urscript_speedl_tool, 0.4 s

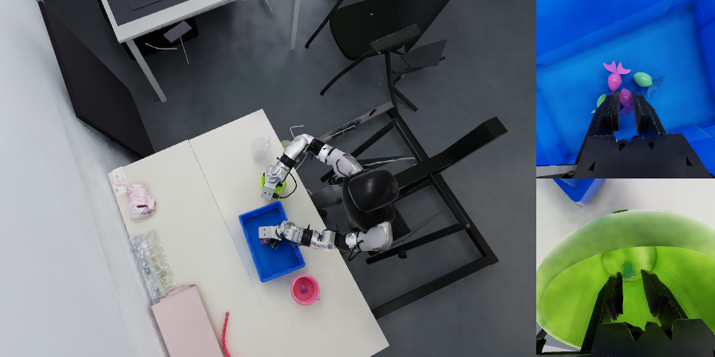R 22 1386 404, 2 100 -1, -95 2 30, 30. L 12 1395 162, -40 91 -12, -3 11 99, 16. Camera 1427, 0 95 30, 100 0 0

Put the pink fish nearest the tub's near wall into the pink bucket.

speedl(in_tool([0.001, -0.001, -0.029, 0.01, 0.00, -0.01]), a=5) # right
rq_move(163) # right
speedl(in_tool([0.003, -0.003, -0.029, 0.01, 0.00, 0.00]), a=5) # left
rq_move(224) # left
